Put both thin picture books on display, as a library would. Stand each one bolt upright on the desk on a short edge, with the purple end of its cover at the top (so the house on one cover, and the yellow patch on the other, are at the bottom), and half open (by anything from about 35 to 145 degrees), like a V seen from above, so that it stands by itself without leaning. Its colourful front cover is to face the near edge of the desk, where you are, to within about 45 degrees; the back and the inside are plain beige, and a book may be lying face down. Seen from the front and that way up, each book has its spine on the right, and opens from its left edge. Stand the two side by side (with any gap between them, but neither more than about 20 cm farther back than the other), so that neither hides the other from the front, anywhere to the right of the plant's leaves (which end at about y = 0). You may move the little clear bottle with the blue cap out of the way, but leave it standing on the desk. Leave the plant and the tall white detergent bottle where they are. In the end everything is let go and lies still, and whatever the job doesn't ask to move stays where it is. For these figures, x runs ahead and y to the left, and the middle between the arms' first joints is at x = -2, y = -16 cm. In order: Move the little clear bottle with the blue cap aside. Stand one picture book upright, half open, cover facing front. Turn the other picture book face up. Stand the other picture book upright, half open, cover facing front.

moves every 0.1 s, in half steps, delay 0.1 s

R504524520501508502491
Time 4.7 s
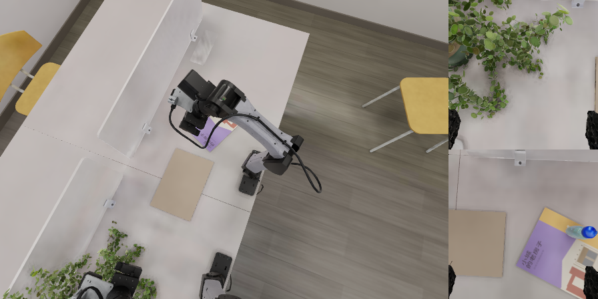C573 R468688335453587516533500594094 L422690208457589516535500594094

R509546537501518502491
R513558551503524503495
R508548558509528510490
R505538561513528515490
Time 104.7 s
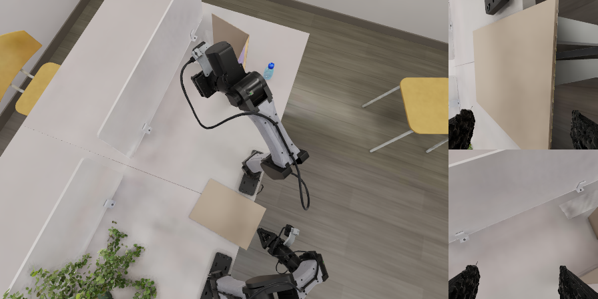C573 R479662360448563558574500567059 L535751239444555561550582472072

R502504499 L478576538507500490500
L470560546509500487500
R502504499 L459538551508502491500
L454522551508502493500
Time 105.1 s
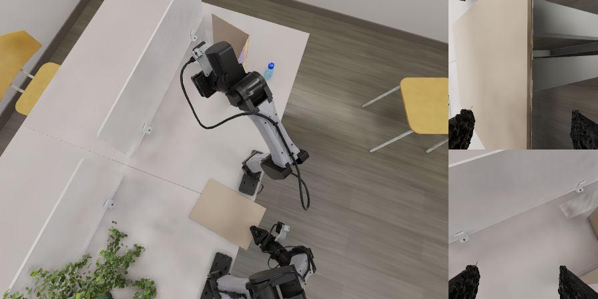C573 R479662360448562558574500567059 L529764242442556559549582471072

L458498541506504498500
L464480533502504501500
L482460526504504501493
L493448519504504501493
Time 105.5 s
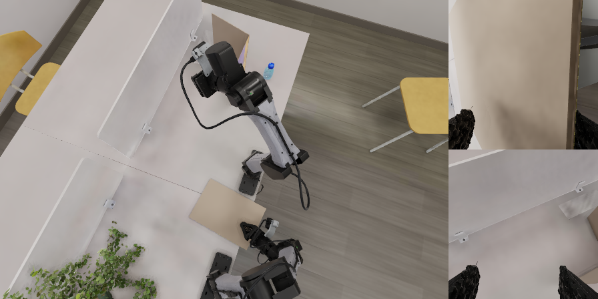C573 R479662360448562558574500567059 L520766245440555558547583469072

L501434518508504498488
L503422518508502498491
L501420518508502498483
L499422519508500500487
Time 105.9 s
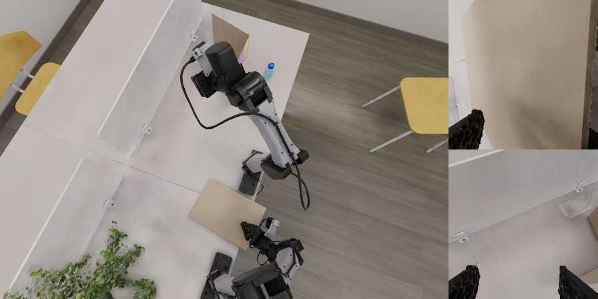C573 R479662360448562558574500567059 L520759246442557558548582468056

L495424518507500502493
L493426521507500502500
L490424522508500500487
L488424522508500500487
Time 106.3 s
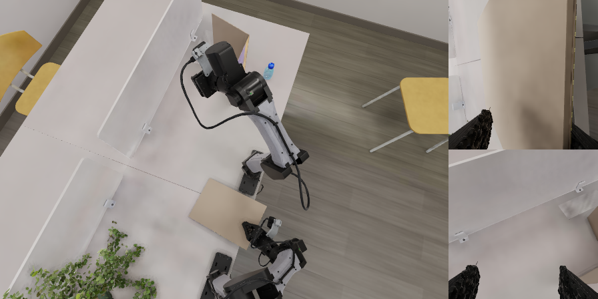C573 R479662360448562558574500567059 L520751246442557558548582469044

L484422523509500502493
L484422525507502504500
L480416531509502502489
L476408534510502499489
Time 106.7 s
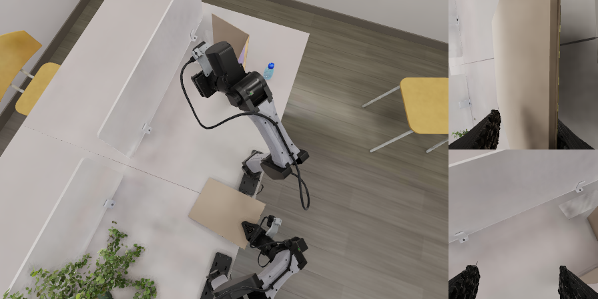C573 R479662360448562558574500567059 L518743247442557558549581468032

L475410536512502497486
L476418534510502497491
L483440528509502502479
L490458524509502502483
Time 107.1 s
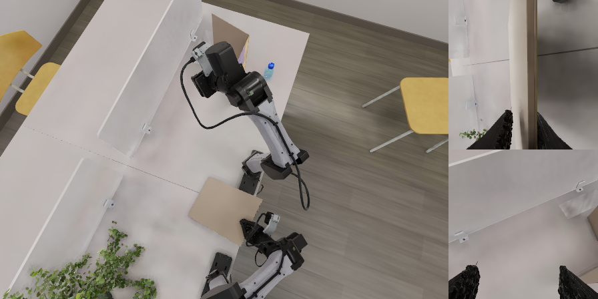C573 R479662360448563558574500567059 L514733250443558559551580469012

L497470518509502502494
L504484513507500494495
L504484513506498492495
L504484513506498492495
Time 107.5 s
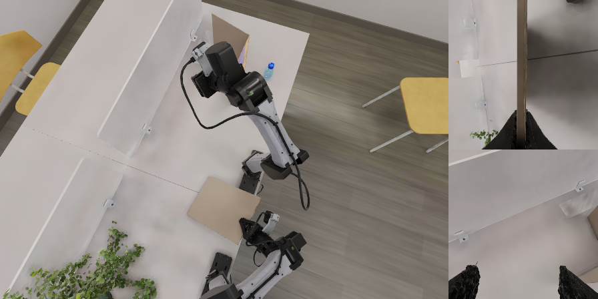C573 R479662360448563558574500567059 L513731251442555560548582470005

L504484513506498492496
L505488509507500494496
L506492507505500496496
L506496505
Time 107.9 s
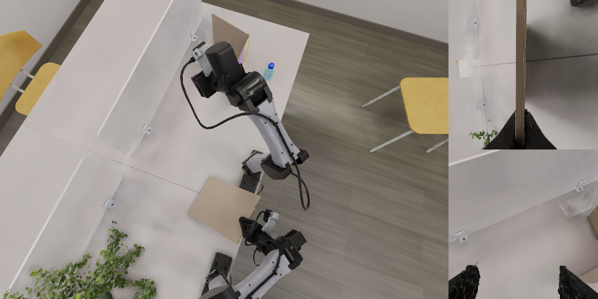C573 R479662360448563558574500567059 L513729252443556560550582471005

L506498505
L505500503
L503500503
L503500503
L503500503
L503500503
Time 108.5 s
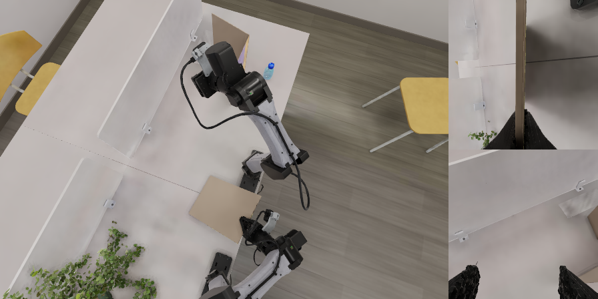C573 R479662360448563558574500567059 L513729252443556560550582471004

hold
hold
hold
hold
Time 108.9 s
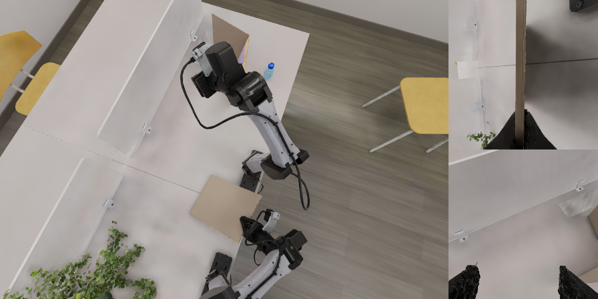C573 R479662360448563558574500567059 L514729253444556561551581472004

hold
L491462513505500494496
L482426526511498488496
L476404534521492479496
L470398534530486475496
L470412532533484476496
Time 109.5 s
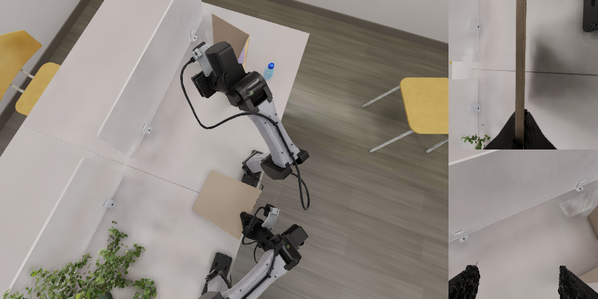C573 R479662360448563558574500567059 L513720257447558563561577480004

L468426532533480478496
L468434532534478474496
L471436536539474468496
L473436535543472463496
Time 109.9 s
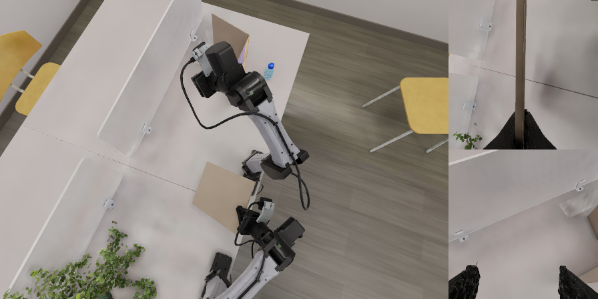C573 R479662360448563558574500567059 L509711262447556564571571496004

L475436536547470461496
L473440535547470459496
L473442535549468459496
L470444532548466457496
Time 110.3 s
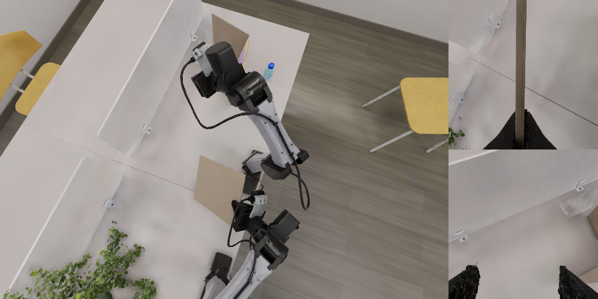C573 R479662360448563558574500567059 L505705266446554564579558517004

L472446531548466457496
L471450529548466457496
L472454527550466456496
L472458525550466456496
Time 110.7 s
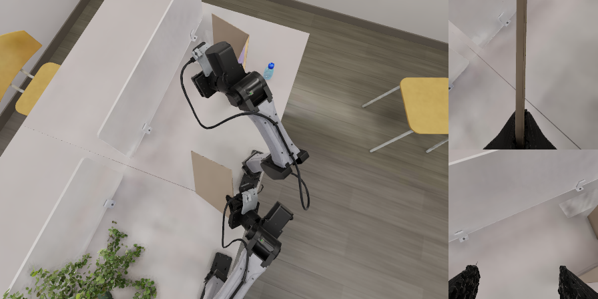C573 R479662360448563558574500567059 L500701270444553564583541539004

L472460525549466455496
L471462523551466454496
L473464522551466454496
L475468520553466451496
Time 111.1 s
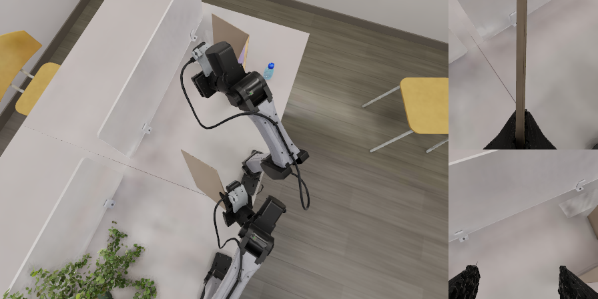C573 R479662360448563558574500567059 L494699272441552562579521558004

L474476518553466451496
L473482516553468451496
L472490512550468450496
L471502508548470451496
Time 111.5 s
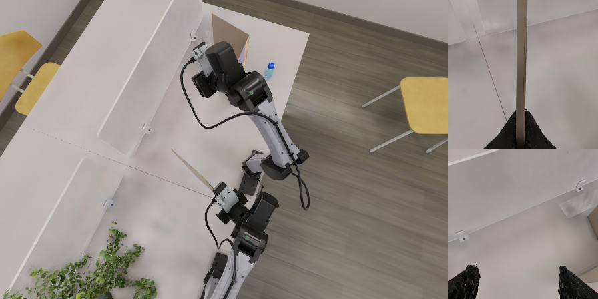C573 R479662360448563558574500567059 L489696274439550561568495573004

L471510508546470451496
L473518508546472451496
L476518509548472451496
L475520507550472450496
